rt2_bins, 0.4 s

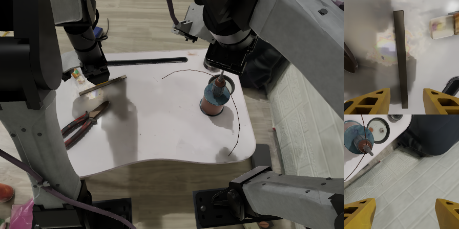R 273 -167 291, 42 -42 -80, 72 -39 58, 60. L 390 155 54, 0 -1 -100, 95 32 -1, 31. Camera -28 9 646, 42 -8 -91, -10 -99 4

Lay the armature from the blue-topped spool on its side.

0 128 133 118 104 146 146 106 126 145 158 132 122 93 167
